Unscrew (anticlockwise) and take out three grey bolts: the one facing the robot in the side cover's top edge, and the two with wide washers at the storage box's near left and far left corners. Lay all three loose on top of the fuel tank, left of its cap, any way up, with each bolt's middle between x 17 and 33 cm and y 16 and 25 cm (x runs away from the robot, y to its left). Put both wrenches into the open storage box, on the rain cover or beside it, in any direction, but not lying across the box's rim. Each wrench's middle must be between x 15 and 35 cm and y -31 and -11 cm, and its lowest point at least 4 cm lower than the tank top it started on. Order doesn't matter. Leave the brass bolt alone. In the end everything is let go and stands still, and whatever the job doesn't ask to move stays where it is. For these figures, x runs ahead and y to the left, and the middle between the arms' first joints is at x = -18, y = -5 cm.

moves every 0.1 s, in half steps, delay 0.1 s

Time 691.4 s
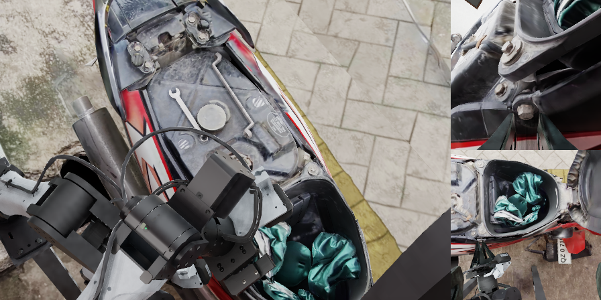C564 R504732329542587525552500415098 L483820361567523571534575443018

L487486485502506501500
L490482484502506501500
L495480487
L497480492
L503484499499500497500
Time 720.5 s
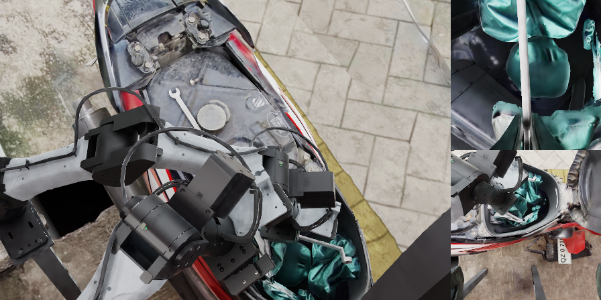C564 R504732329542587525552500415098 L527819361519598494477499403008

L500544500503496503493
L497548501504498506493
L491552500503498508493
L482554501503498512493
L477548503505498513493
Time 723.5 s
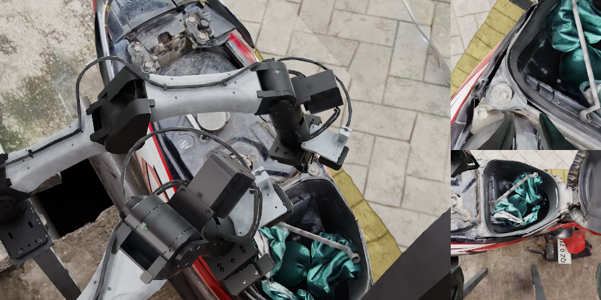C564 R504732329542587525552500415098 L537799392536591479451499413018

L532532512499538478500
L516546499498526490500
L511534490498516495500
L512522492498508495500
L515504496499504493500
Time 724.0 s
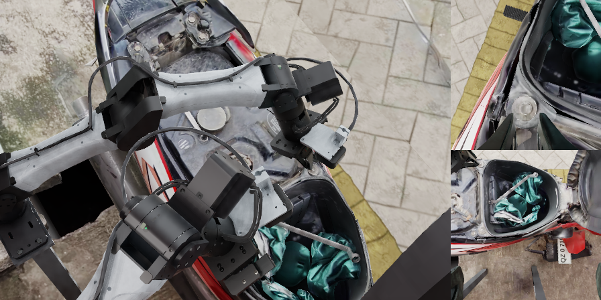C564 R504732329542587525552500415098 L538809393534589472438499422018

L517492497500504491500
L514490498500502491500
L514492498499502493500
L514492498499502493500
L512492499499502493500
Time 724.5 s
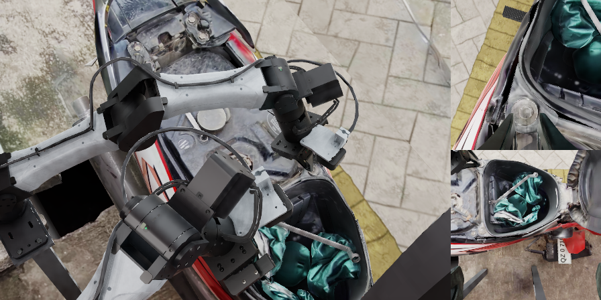C564 R504732329542587525552500415098 L539809393536589471437500422018

L510492498
L510494498
L510494498
L507494499
L508494497
L507494499
L507494499
L507494499
L507494499
L508494497
L508494497
L507496499
L505496498
L505496498
L505496498
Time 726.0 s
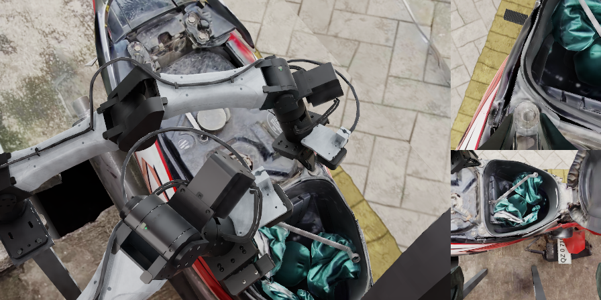C564 R504732329542587525552500415098 L539808393537588471437501422018

L505494498
L505494498
L504494500
L505494498
L504500500
L504506500500500500500
L504506500
L503512499
L501514498
L500514500499500502500
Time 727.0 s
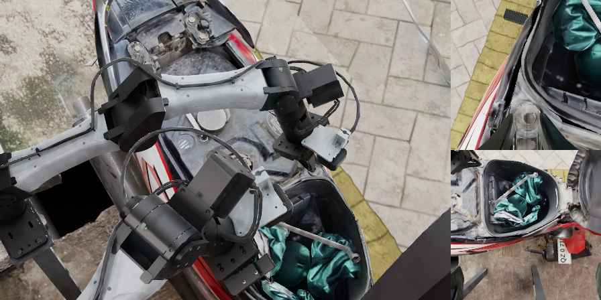C564 R504732329542587525552500415098 L540809393537588471437501422018

L498520499
L498522499498500504500
L498522499
L496524498498500504500
L495522498
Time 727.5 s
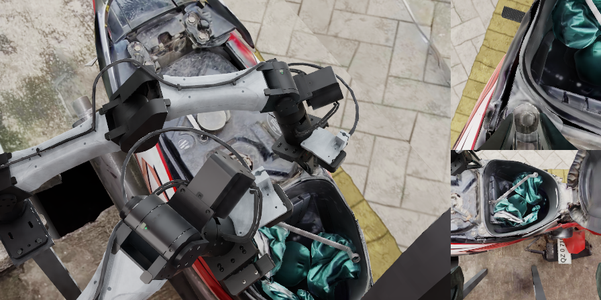C564 R504732329542587525552500415098 L539811393536589471437499422018

L495526498498500505500
L493530497498500505500
L500500500500500500500
hold
hold
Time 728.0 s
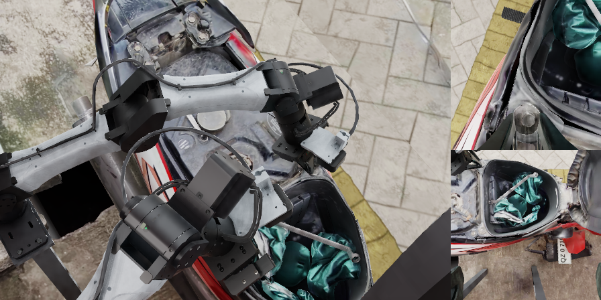C564 R504732329542587525552500415098 L539812393536588470437499422018

hold
L500502500500500500482
L500502500500500500482
L502504501502500501493
L501504503502500501494
L501504503502500501494
L501504503504482502494
L501504503504466502494
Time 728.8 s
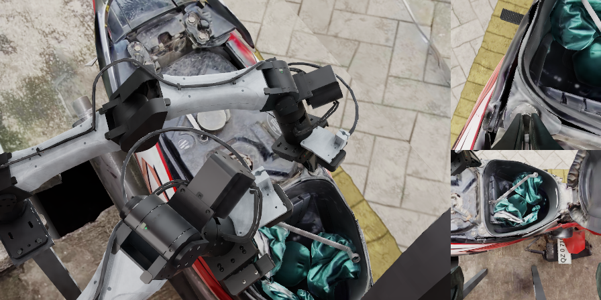C564 R504732329542587525552500415098 L539811392536588469437499422007

L501506503504442502494
L503504508503420503494
L503504508502402505494
L502504510502392505494
L502504510502390505494
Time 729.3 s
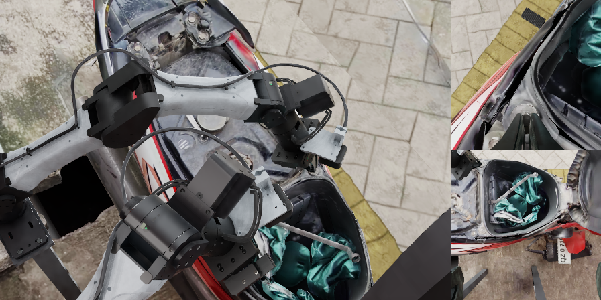C564 R504732329542587525552500415098 L539811392545588486470500405007

L500504509500390504494
L499504508498390504494
L498504510498390499493
L498504510499388497493
L498504510500386496493
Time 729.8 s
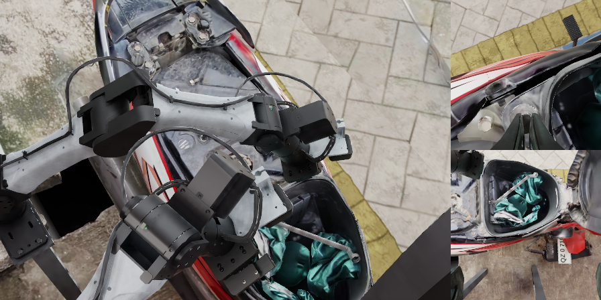C564 R504732329542587525552500415098 L539811392543589513526502403007

L499504508499386497493
L497504507499386497493
L497504507500402496493
L496506509502418495493
L497496507503444493493
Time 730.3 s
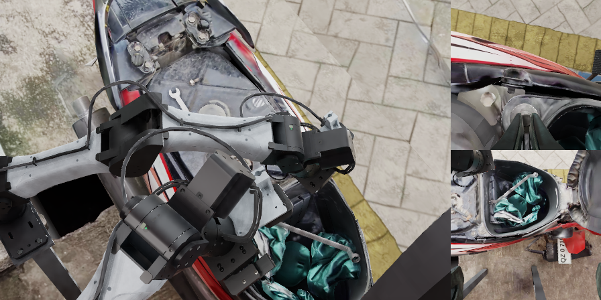C564 R504732329542587525552500415098 L539811392529590532572502430008

L496488505504466495493
L496472505506480496493
L496456505508488497493
L485434504510492498493
L476410504510494498493
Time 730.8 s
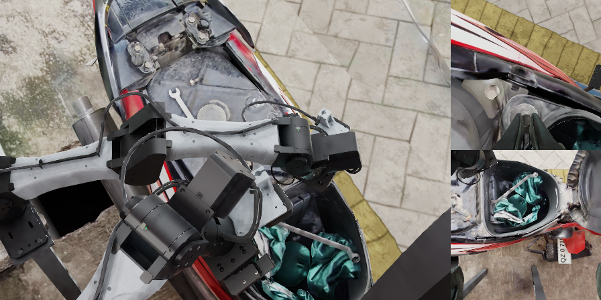C564 R504732329542587525552500415098 L539811392524591535583500444008

L456380511509496500493
L434348519508498501493
L404344551504504511493
L374340579501508522493
L344346611499512532493
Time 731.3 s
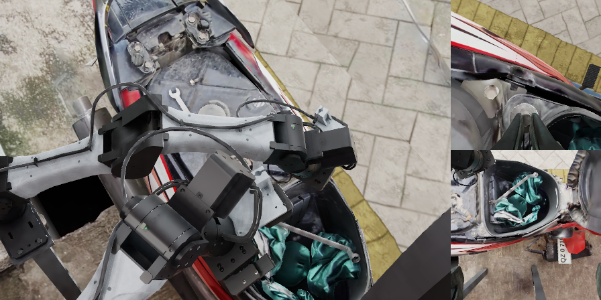C564 R504732329542587525552500415098 L534804394526591531581498441007

L344392636493512534493
L363462631488516532493
L374504614481522531493
L382504596478526525493
L394478592478526514493
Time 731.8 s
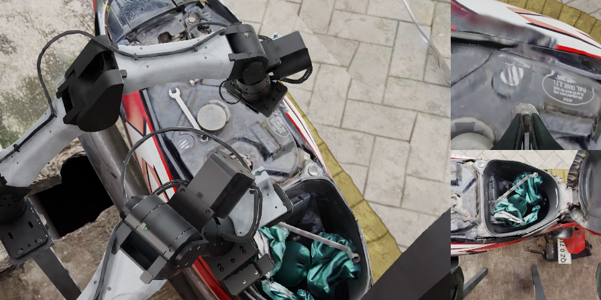C564 R504732329542587525552500415098 L507795423508598520578507438007

L409458588481522502493
L416454583485520500493
L438470560487518500493
L458488540488516501493
L485500519493514501493
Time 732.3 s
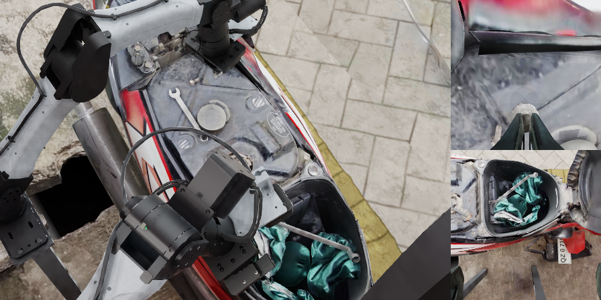C564 R504732329542587525552500415098 L490794442506600507574501433007

L500518504494512504493
L502528496495508506493
L499528497497504507493
L500518500499502506493
L501514503499502506493
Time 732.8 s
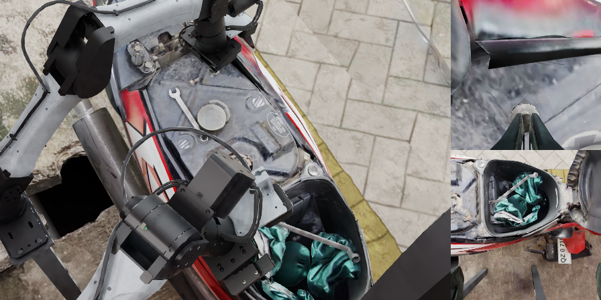C564 R504732329542587525552500415098 L490798442505600503571499430007

L501518503499502506493
L499524502499502508493
L496530498499502508493
L496536498498502510493
L496536498498502510493
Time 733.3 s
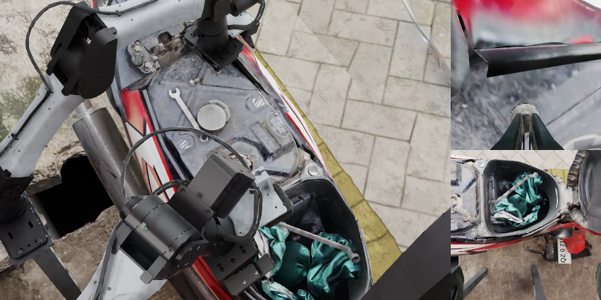C564 R504732329542587525552500415098 L491798443505600503571498430007

L496536498499502508493
L495536498499500508493
L495536498499500508493
L493536497499500508493
L493536497499500508493
L495536498499500508493
L493536497499500508493
L493518497499500508514
L493500497499500508511
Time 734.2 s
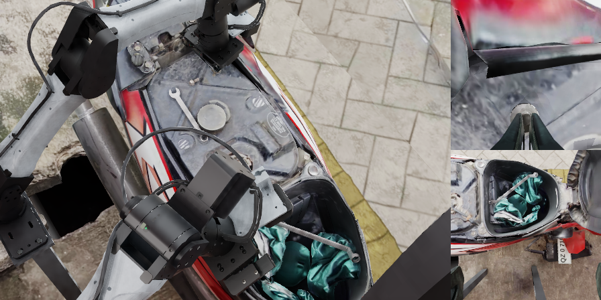C564 R504732329542587525552500415098 L491798443504600502571498430009

L495500498499500508509
L496492500499500506500
L496478498
L495472498
L488458488502520505500
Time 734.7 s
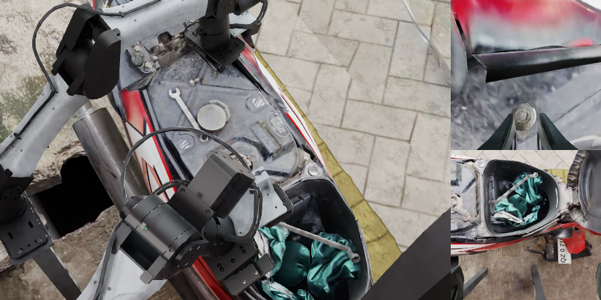C564 R504732329542587525552500415098 L492797443504600502571499430018

L480446480503540503500
L471454463505584502500
L463452450510620498500
L467450443515648491505
L483448451521662483505
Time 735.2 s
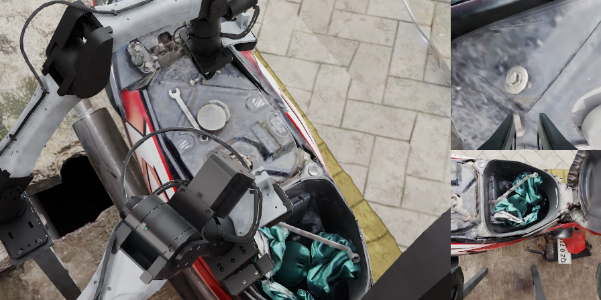C564 R504732329542587525552500415098 L483795435499600497531498405020

L492456455523668479505
L492466455524672482500
L489480456523670484500
L488492455521668488500
L493510466514626493500
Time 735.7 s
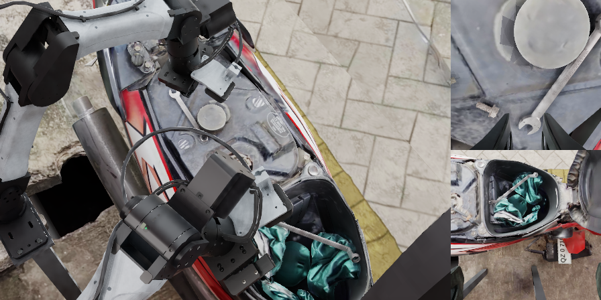C564 R504732329542587525552500415098 L477794425506600500437504423024

L501526478505586498500
L507524490502548501500
L505522494499526502500
L501520492498514504500
L500514491498508504500
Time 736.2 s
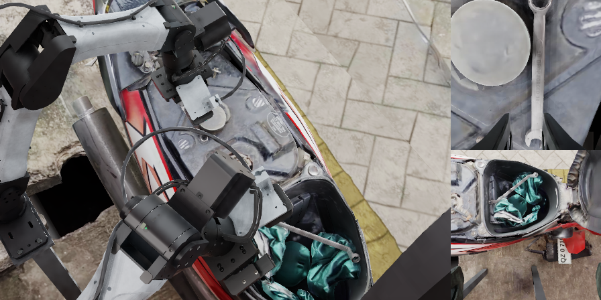C564 R504732329542587525552500415098 L477798423506600500414505449024

L500506491499506502500
L498504490
L498504490
L497504488
L497504488
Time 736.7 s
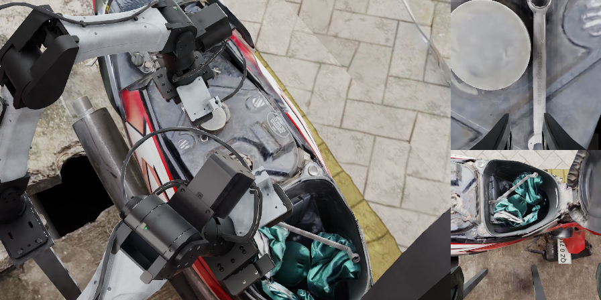C564 R504732329542587525552500415098 L478799423506600500413505451024

L497504488
L496502489
L496502489
L497502488
L497504488
L496502489
L496502489
L497502488
L497502488
L497502488
L496502489
L496502489
L498502490
L498502490
L497502492
L497502492
L497502492
L497502492
L494506489498498504500
L491510485496496505500
L492510488496496505500
L494510489496492505500
L494512489496490505500
L492516488495490506500
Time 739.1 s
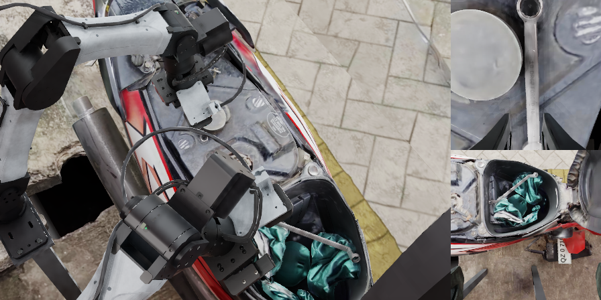C564 R504732329542587525552500415098 L477800421505600499413503450024

L491520487495492506500
L492520490494494508500
L493518492497496507500
L494518493497496507500
L494516493497496507500
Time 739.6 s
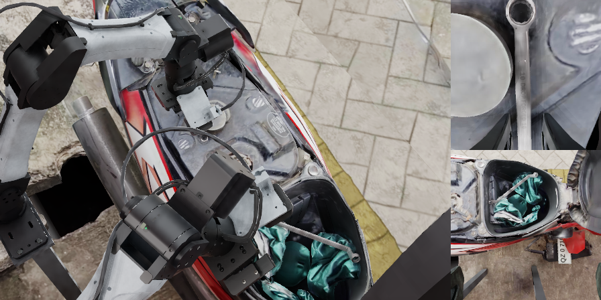C564 R504732329542587525552500415098 L476803420502600497414500449024

L500500500500500500500
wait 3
L500504500
L500508500
L500508500500500500475
L500508500500500500475
L497508497499500502491
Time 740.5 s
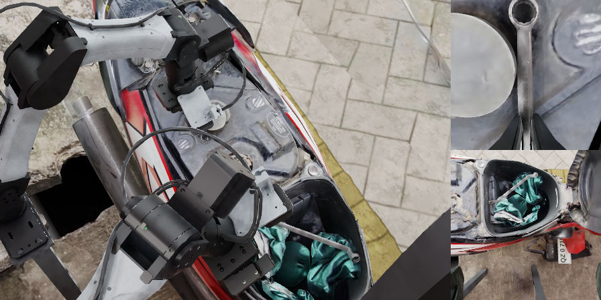C564 R504732329542587525552500415098 L476803420502600497414501448009

L495508496499500502492
L495508496499500502492
L492498494
L486490492
L489464482
L488436473
L508424449500484500492
L532412435502470495492
L562430412506440487492
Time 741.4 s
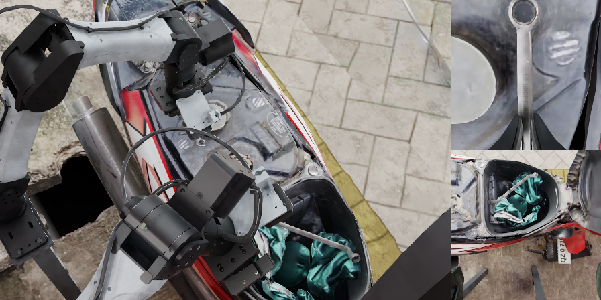C564 R504732329542587525552500415098 L476800415500600496415497448009

L577454394503416484492
L586474383499394482492
L592484384497382479492
L598490386491372476492
L603494389486368474492
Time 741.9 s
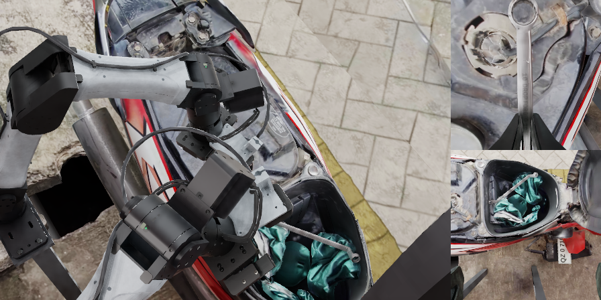C564 R504732329542587525552500415098 L490796390507600498445502416009

L609500391480364476492
L616502390474364475492
L617502393472366474492
L613504396470368475492
L594524420477386474492
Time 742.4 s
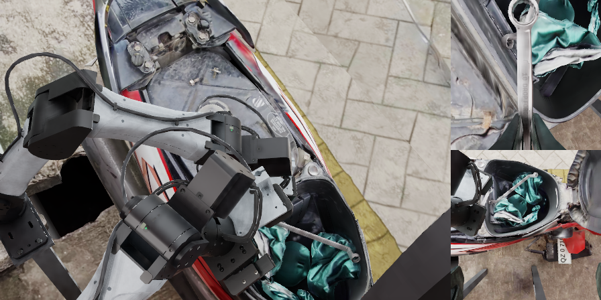C564 R504732329542587525552500415098 L508800362518598496521492403009

L578546443487404476492
L555566477498432479492
L537578501509452480492
L526568516515468482492
L526550521516478483492
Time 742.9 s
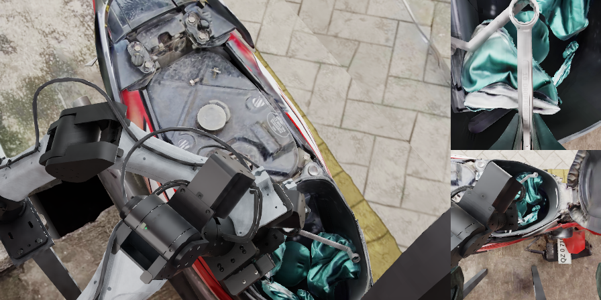C564 R504732329542587525552500415098 L514813352525597498554485417009

L534526518512484483492
L533514515511488485492
L525512513509492491492
L518516513510492493492
L518522513509494495492
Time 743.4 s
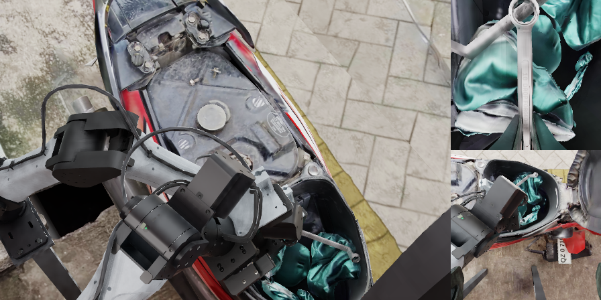C564 R504732329542587525552500415098 L515819353527596503557486419009

L518528513508494497492
L517532512507494499492
L517538512507494499492
L514536513507494499492
L512532512507494499492
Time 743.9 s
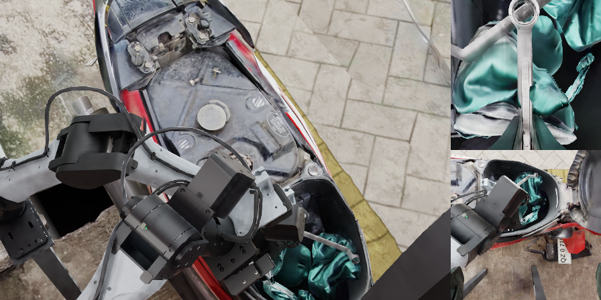C564 R504732329542587525552500415098 L516820353527596504558487419009

L512528512505494498492
L512526512506494496492
L512526512506494496492
L512526512506494496492
L512526512506494496492
L512526512506494496492
L512512512506494496514
L512500512505494498510
L511500514505494498508
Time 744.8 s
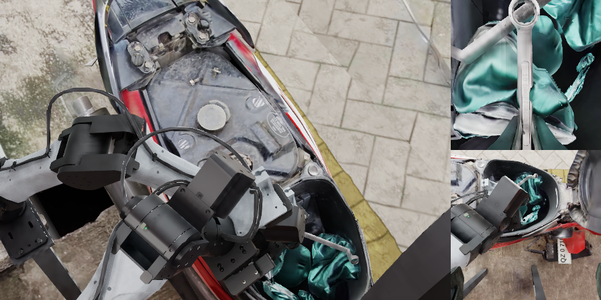C564 R504732329542587525552500415098 L516821352527596504557487419019

L508502517507494499500
L509494515507494499500
L509484515507494499500
L508458517507494499500
L510432518506494496500
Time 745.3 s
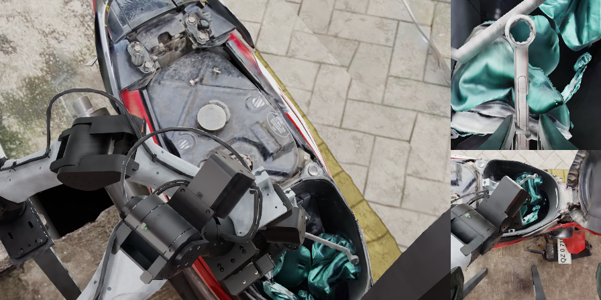C564 R504732329542587525552500415098 L516820352526596504557488419019

L507400519510508498500
L504370520512524497500
L491368524521562498500
L476382529525596503500
L460416535530620507500
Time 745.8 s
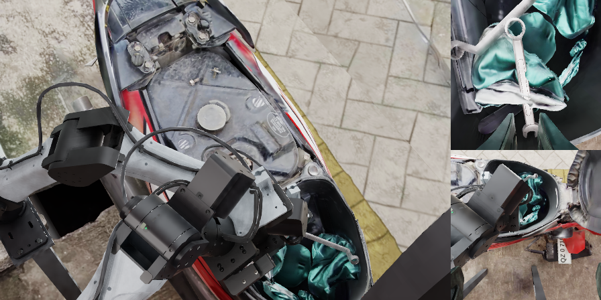C564 R504732329542587525552500415098 L514809353523597504543494410019

L447450540532634512500
L440470541531640514500
L444472536529644513500
L450466532524646509500
L454462529521648507500
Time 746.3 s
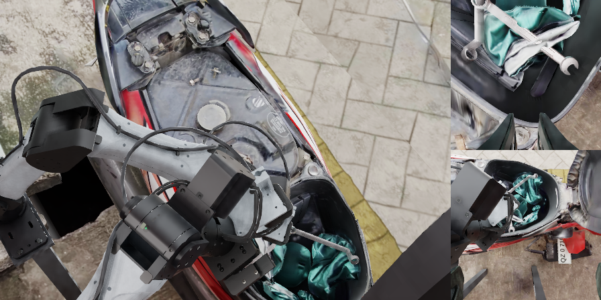C564 R504732329542587525552500415098 L502804359514599502456509411019

L454472529516644507500
L454486529513640510500
L468508523508602512500
L482524516503566512500
L496522509501534507500
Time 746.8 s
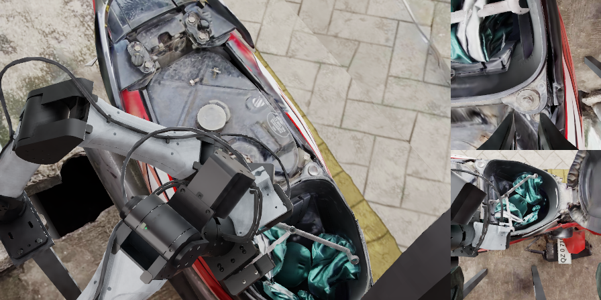C564 R504732329542587525552500415098 L494804362507600500407507464019

L497526507500518509500
L500516509500508504500
L505504509
L507496510
L507494510
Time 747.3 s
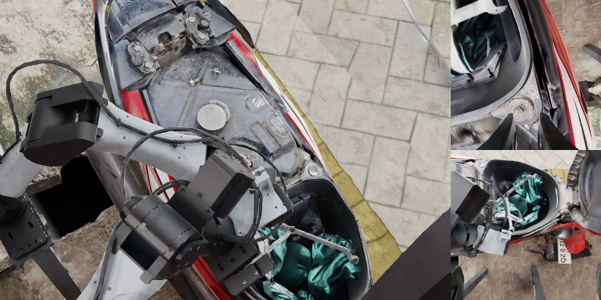C564 R504732329542587525552500415098 L493809362503600500404502472019

L507494510
L507494510
L507494510
L507494510
L507494508
L506494505
L506494501
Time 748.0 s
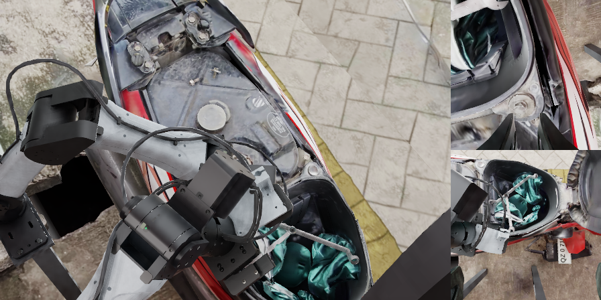C564 R504732329542587525552500415098 L493809363503600500404502471019

L506494501
L506494501
L506496501
L506496501
L506494501
L506494501
L506494501
L506496501
L506494501
L504496500
L504496500
L503496499
L504496500
L503496499
L504502500500500500500
L504508502501500503500
L505514502
L504520502500498504500
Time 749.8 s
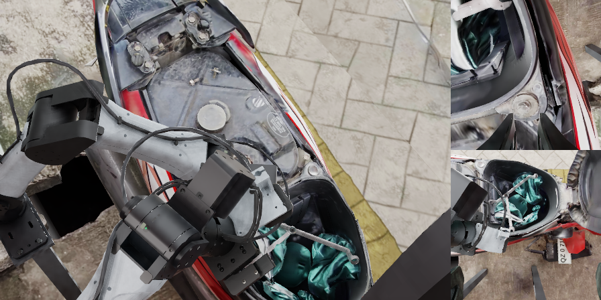C564 R504732329542587525552500415098 L494809363503600500404503471019

L501518503
L502516501500498504500
L502514501
L503514499501500503500
L500516500500500504500
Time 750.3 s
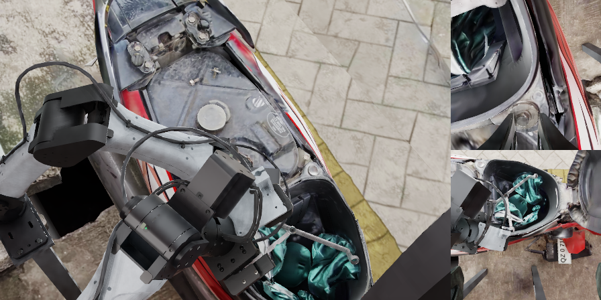C564 R504732329542587525552500415098 L493812363500600500404500471019

L498518499502500505500
L496520500501500507500
L500500500500500500500
hold
hold
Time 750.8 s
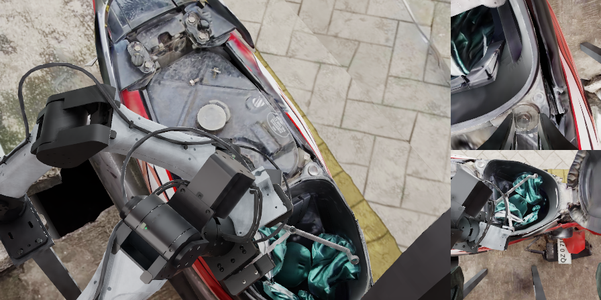C564 R504732329542587525552500415098 L494812363499600500404499471019

hold
L500502500500500500481
L500502500500500500481
L496504500499500502493
L497502501500500500494
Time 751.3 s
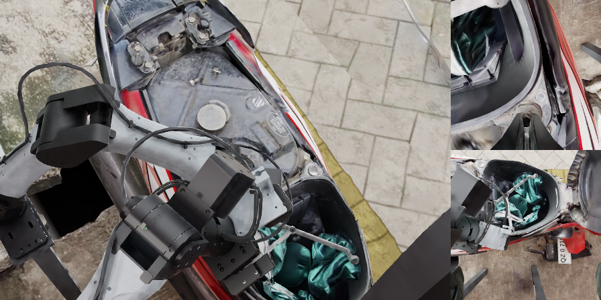C564 R504732329542587525552500415098 L494812364499600500404499471007

L496504500499500502494
L496504500499470502494
L497504501499438502494
L496504500501396503494
L496504500501366503494
L496504500501348503494
L497504501502340501494
